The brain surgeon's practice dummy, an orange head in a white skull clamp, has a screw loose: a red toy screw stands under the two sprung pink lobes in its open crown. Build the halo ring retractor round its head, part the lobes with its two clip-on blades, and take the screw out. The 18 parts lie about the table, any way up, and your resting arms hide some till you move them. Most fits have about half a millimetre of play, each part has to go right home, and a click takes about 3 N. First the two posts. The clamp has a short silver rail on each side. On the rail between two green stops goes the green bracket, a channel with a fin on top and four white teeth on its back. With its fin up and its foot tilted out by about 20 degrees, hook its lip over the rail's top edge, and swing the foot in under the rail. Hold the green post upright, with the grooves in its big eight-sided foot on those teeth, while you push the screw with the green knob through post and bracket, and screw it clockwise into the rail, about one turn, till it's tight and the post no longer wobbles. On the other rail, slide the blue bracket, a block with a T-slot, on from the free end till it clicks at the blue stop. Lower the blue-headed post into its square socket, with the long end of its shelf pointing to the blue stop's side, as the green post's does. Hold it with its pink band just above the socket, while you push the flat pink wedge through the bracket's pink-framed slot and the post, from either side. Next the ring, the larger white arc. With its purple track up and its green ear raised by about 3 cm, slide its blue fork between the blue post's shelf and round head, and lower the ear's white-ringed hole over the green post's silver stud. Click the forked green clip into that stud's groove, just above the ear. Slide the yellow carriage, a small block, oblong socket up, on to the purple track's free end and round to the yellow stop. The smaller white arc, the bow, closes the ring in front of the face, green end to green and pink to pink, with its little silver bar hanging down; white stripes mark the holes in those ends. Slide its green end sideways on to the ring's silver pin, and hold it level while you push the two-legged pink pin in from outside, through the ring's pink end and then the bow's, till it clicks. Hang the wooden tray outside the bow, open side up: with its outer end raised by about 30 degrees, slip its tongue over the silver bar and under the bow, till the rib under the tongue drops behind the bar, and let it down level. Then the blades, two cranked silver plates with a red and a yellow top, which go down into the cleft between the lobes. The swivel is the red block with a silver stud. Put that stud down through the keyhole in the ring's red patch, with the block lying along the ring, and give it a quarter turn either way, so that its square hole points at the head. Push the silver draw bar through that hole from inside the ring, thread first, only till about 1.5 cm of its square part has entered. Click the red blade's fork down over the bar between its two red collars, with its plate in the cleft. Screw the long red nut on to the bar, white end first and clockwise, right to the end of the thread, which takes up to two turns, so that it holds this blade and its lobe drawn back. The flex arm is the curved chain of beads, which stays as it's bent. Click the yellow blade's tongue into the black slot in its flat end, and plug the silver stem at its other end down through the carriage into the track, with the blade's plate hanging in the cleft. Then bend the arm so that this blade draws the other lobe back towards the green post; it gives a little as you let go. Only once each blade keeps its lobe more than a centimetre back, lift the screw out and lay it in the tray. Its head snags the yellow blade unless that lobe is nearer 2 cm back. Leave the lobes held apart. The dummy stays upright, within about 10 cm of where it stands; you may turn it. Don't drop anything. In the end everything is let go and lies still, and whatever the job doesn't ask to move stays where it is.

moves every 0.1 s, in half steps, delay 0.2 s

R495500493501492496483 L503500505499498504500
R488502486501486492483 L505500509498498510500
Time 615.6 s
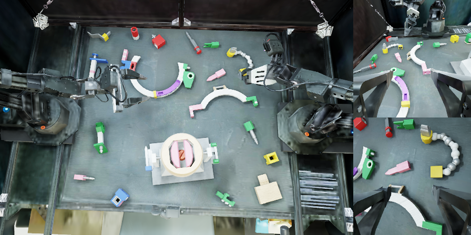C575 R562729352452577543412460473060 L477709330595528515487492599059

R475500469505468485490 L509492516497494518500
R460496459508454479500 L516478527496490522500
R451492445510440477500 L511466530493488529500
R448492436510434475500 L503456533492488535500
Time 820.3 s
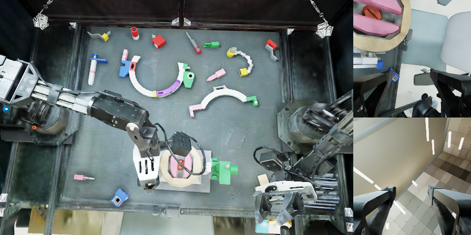C575 R553659231442437447566427515045 L481694253508587451480550584058

R576408497509438542500 L409618452545454532500
R580428497521440542500 L409618460546452526500
R577458501536446539500 L410618470548452516500
R570482504547450536500 L410616479549454510500
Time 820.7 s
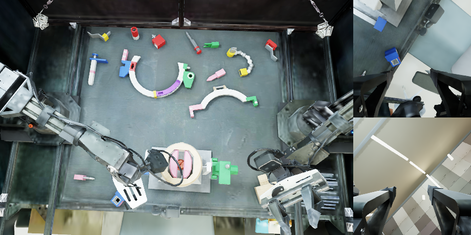C575 R564642230482428434568442545045 L465709244499596471444523580058

R555510509558462530500 L433608489540466505500
R544528514564470527500 L452604496530480501500
R525546522570484520500 L479586505520492501500
R509558528572492516500 L492570509514498502500
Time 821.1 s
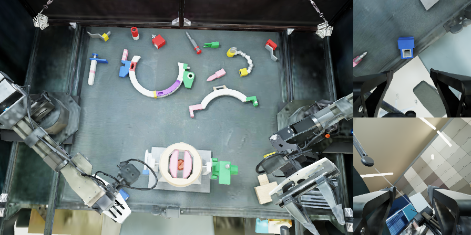C575 R576641231517449416563440549045 L451724239500600493423504564058

R491566539573504510500 L496552510510500504500
R480568545574510507500 L494540509510502504500
R468568557572520504500 L494534509510502504500
R458564566571526502500 L494532509510502504500
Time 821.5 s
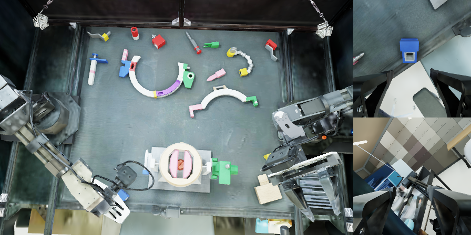C575 R579653237525491404565427523045 L450730239501600496421503561058

R452560579567534499500 L494532509510502504500
R449554587565540499500 L492532509508502503500
R449546597563544499500 L492532509508502503500
R448540603561548498500 L493530507508502503500
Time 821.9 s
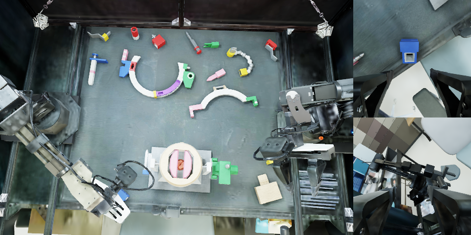C575 R574665249512534407563425481045 L450730240501600496421503561058

R450530613557552498500 L495528507510502504500
R454524618553556497500 L495528507508502503500
R460512625551558499500 L493528507508502503500
R466504628549560500500 L495528505508502503500
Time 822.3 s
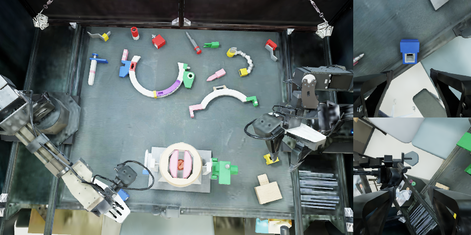C575 R567674267491566425549438439045 L450731240501600496421503561058

R473502635547562500500 L493528507509502506500
R476502640547562498500 L493528507509502506500
R481504647547562496500 L495526505508502503500
R485506650547562496500 L497526506508502503500
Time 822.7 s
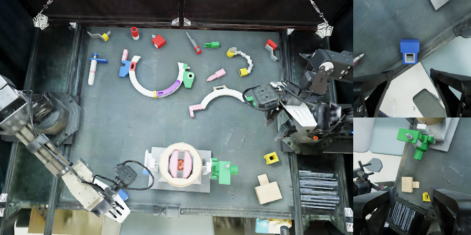C575 R564678292472587460516463408045 L450731240501600497421502561058

R492500643543558497500 L497526506508502503500
R499494636541552499500 L495526505508502503500
R501490604531540499500 L497526506508502503500
R499488577524530502500 L497526506508502503500
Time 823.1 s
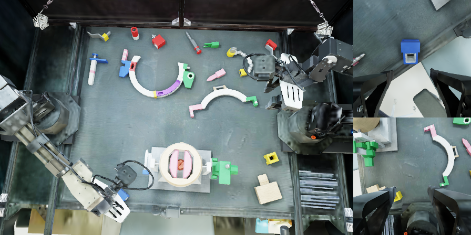C575 R564680315469595495483489402045 L450731240501600497421502561058

R493486541514516502500 L497526506508502503500
R490488521506508503500 L497526506508502503500
R488488510501504504500 L497526506508502503500
R488490508501504504500 L495520503506502503500
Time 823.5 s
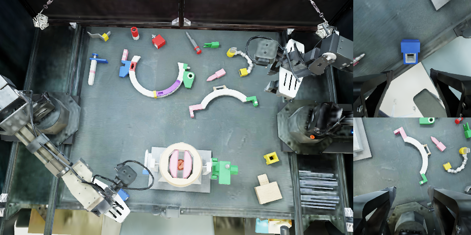C575 R565680324471595508472499404045 L450731240500600497421502561058

R487490506501504506500 L498512502
R487490506501504506500 L498506502
R487490506 L500506500
R489490506 L500506500
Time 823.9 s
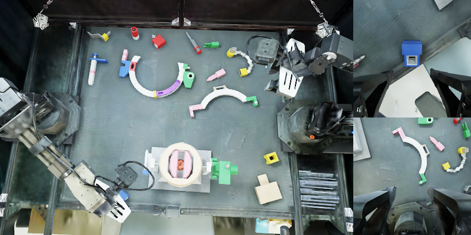C575 R565680324471595508471499404045 L450733241499600499421500562058

R489490506 L500504500
R489490506
R489490506
R489490506
R489490504
R491494503
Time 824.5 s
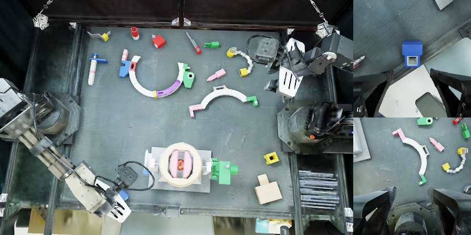C575 R565679324470595509470499404045 L450734241499600500421499562058

R494498501
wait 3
L500506500
L500512500
L498516500
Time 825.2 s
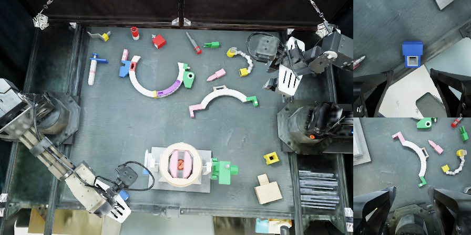C575 R564679325469594509470499405045 L450734241499600500421499562058

L498520500
L496522501
L493522503
L495522505
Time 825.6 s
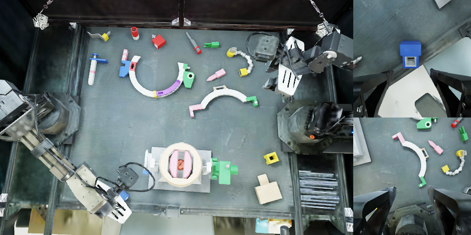C575 R564679325468594509470499405045 L450736240499600499422500562058

L495524505
L495524505
L493518507
L493518507
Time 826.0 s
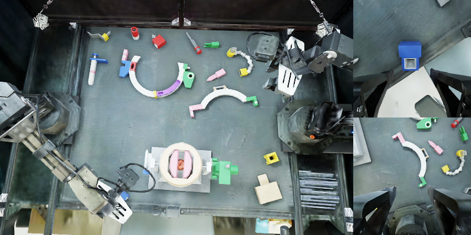C575 R564679325468594509470499405045 L450739240499600499422500562058

L495520505
L495522505
L495520505
L493520505
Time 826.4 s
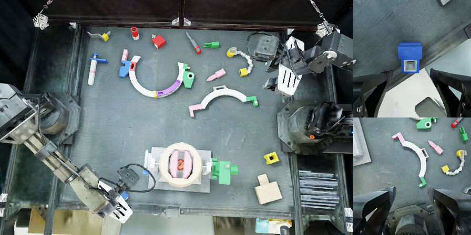C575 R564679325468594509470499405045 L450741240499600499422500562058

L493522507
L493524507
L495520507
L495512507
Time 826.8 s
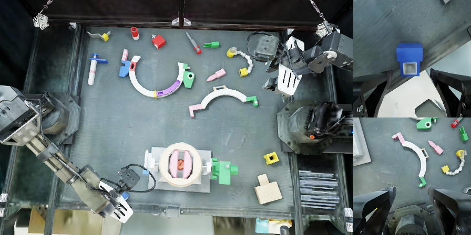C575 R564679325468594509470499405045 L450744239499600499422500562058

L495508507
L495506507
L495506507
L495506507
L495504505
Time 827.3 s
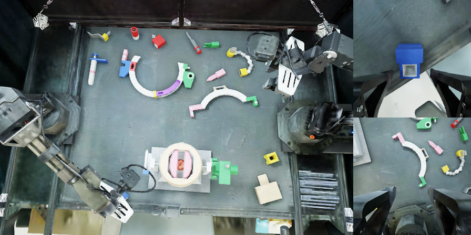C575 R564679325468594509470499405045 L450745240499600500422500562058

L497502504
hold
hold
hold
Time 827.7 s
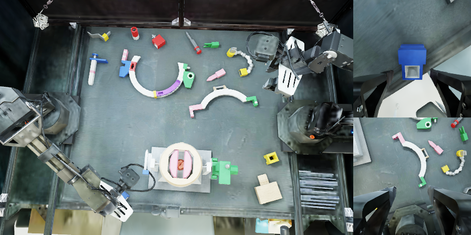C575 R564679325468594509470499405045 L449746240499600500422499562058

hold
L500500500498500498460
L500500500498500498460
L500496500498500500460
L500496500500500500469
L500496500500500500469
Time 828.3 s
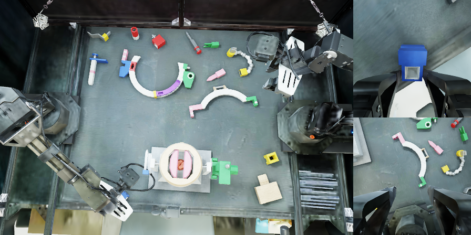C575 R564679325468594509470499405045 L449747240499600500421499562032

L502496498498500500468
L502496498
L502496498
L502496498
L500496500
L500496498
L500496498
L500496500
L500496500
L500496500
L500496500
L500496498
L502496500
L500496500
L500496500
L500496500
L500496500
L502496498
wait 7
L502496500
L500492498
L502488498
L500462500
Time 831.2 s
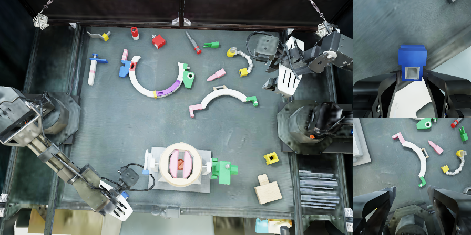C575 R564679325468594509470499405045 L449746240499600499421500562032

L502434500
L512422522503514496490
L525424545505524495490
L538438588511542496490
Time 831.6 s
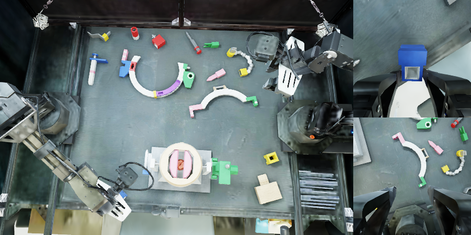C575 R564679325468594509470499405045 L448738241499600500424499565032

L549448620513552494490
L543456641519556497490
L531462649520558499490
L517466651524558504490
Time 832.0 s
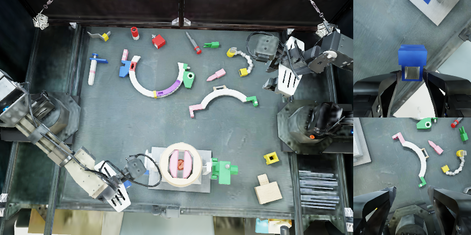C575 R564679325468594509470499405045 L455728258503600506449496586032

L511466650523558506490
L514474630517552509490
L521480613508544512490
L542494572492532513490
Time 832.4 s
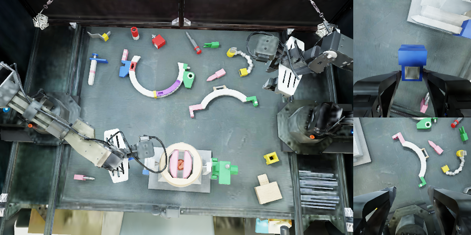C575 R564679325468594509470499405045 L457722279504599515481486597032

L562504541478522512490
L568508516474510508490
L562508505477504504490
L543506499486500500490
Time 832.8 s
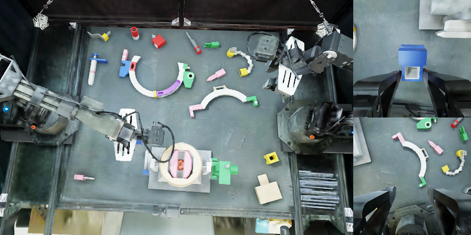C575 R564679325468594509470499405045 L464720290500600508504492600032

L525506498494498499490
L514506498
L512506500
L512506500
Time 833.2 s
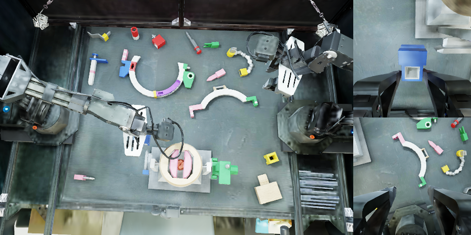C575 R564679325468594509470499405045 L469720290499600500505500600032

L512506500
L510504502
L508504501
L508502501
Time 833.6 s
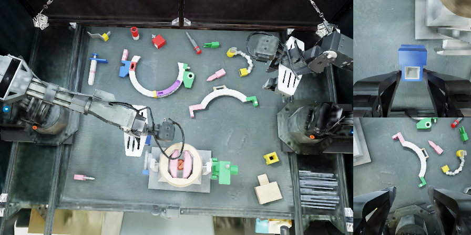C575 R564679325468594509470499405045 L469720290499600500505500600032

L506504501
L506504501
L506504503
L506504503
L506504503
L506504503
L506504503
L506502501
L506500501
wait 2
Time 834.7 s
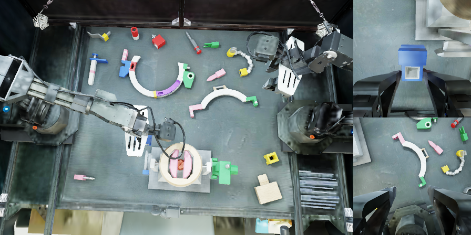C575 R564679325468594509470499405045 L470721290499600500505500600032

hold
L501500492
L502500488
L501502484
L497502479500500498490
L496502475
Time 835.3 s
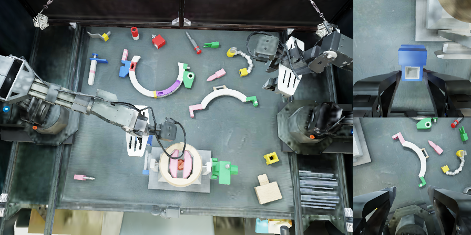C575 R564679325468594509470499405045 L471721290499600500504500600032

L496502477
L496502485
L497502491
L497500493
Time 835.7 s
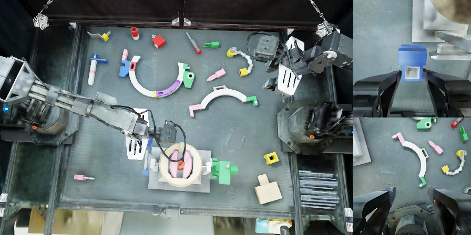C575 R564679325468594509470499405045 L471721288500600500503500600032

L497500493
L497500493
L497500493
L497500493
L499500494
L497500495
L497500495
L499500496
L499500496
L499500496
L499500496
L499500496
L499500496
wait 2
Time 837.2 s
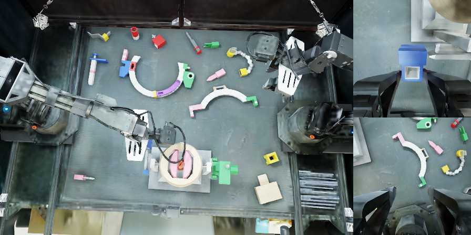C575 R564679325468594509470499405045 L470721287500600500504500600032

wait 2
L499500494
L500500490
L498500487
L498500486
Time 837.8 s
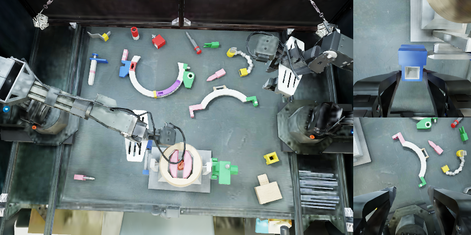C575 R564679325468594509470499405045 L470721286500600500504500600032

L498500486
L499500484
L498500489
L500500488
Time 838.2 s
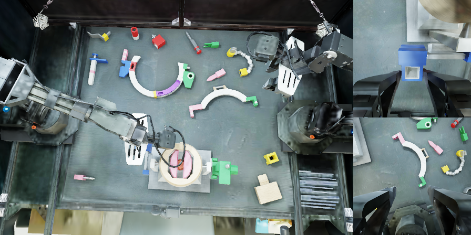C575 R564679325468594509470499405045 L470721284500600500504500600032

L501500484
L500500486
L501500484
L500498486
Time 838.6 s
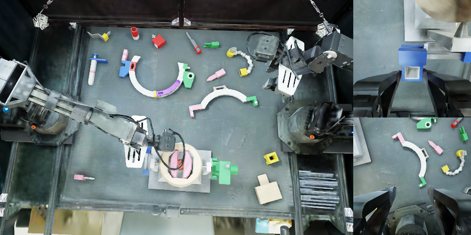C575 R564679325468594509470499405045 L470721282500600501504499600032

L500498490
L500498488
L500498486
L500500488
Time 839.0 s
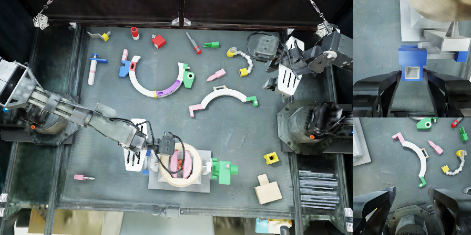C575 R564679325468594509470499405045 L470721280500600501504499600032

L498498486
L498500486
L500498488
L500498486
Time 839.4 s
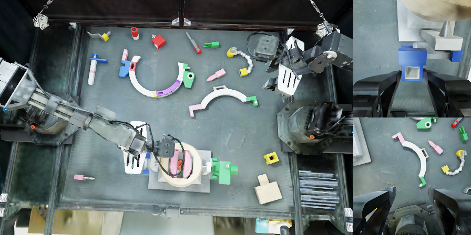C575 R564679325468594509470499405045 L469721278500600501504499600032

L500498486
L500500488
L500498486
L500498486
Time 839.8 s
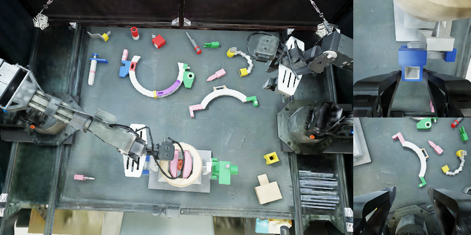C575 R564679325468594509470499405045 L469721276500600501504499600032

L500498490
L498500486
L500500486
L500498486
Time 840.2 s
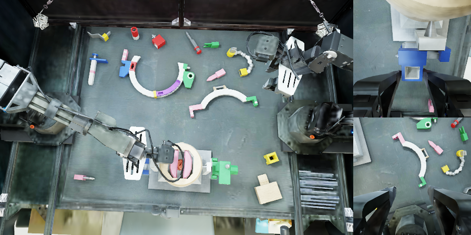C575 R564679325468594509470499405045 L469721274500600501504499600032

L498500487
L499498484
L500498486
L498498486
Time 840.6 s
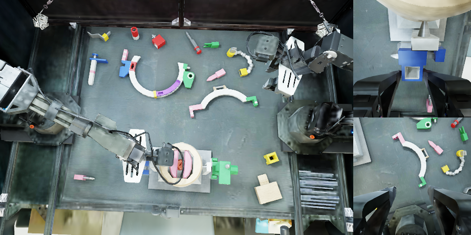C575 R564679325468594509470499405045 L469721272500600501504499600032

L500498486
L498498487
L500498486
L497498479
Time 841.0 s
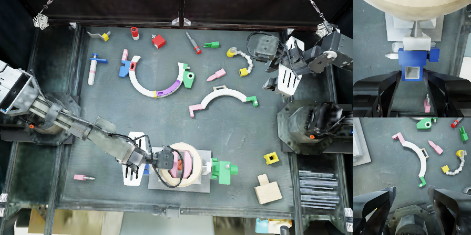C575 R564679325468594509470499405045 L469721270500600501503499600032

L499498484
L499498484
L495498479
L500500500500500500490
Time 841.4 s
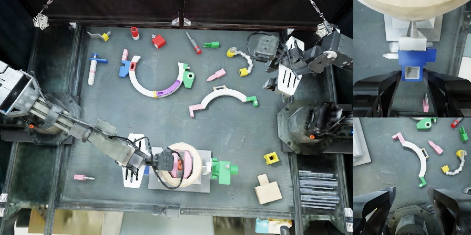C575 R564679325468594509470499405045 L469721269500600502503498600032

hold
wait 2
L500500498500500500514
L500500498500500500514
L500500498500500500513
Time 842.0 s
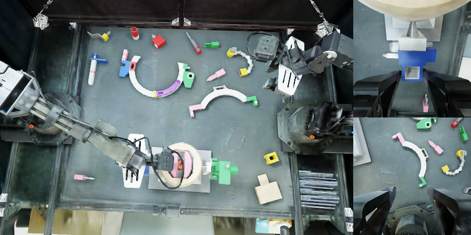C575 R564679325468594509470499405045 L469721269500600502502498600032

hold
hold
hold
hold
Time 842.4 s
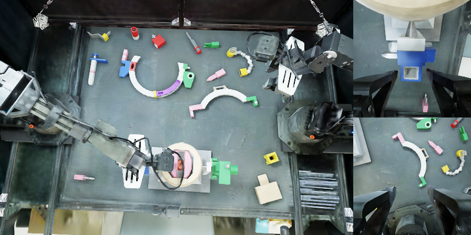C575 R564679325468594509470499405045 L469721269500600502502498600045

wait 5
R485500491495494505505 L500496502
R468500484492490513505 L498488500
R432494468481486527500 L500466500
R406488456473482540500 L500444500
R382474454467484553500 L505442517498494500500
R371460458463488563500 L510444534498490498500
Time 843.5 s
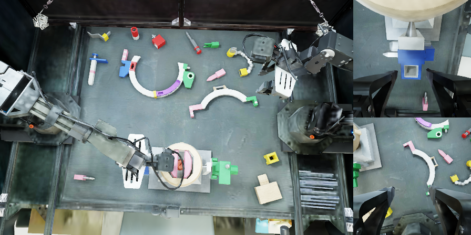C575 R554677320455589497479486403050 L469718269498600503502497600045

R372440478462500569500 L518470584498474498500
R375428495462510571500 L527492628498462500500
R387420529464524569500 L522508658498454500500
R400418554464532567500 L508520666498452502500
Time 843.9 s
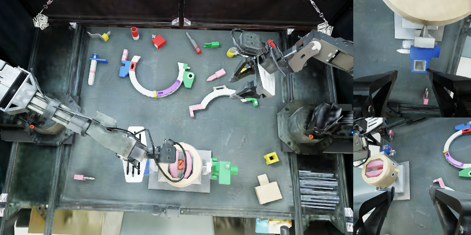C575 R534670314428567479493464407050 L471713276498600502495498600045

R420426588466544559500 L491522661498452502500
R434434611467552553500 L479524659497452504500
R458452637466560545500 L465524656495450503500
R476470650465566537500 L456524653495450503500
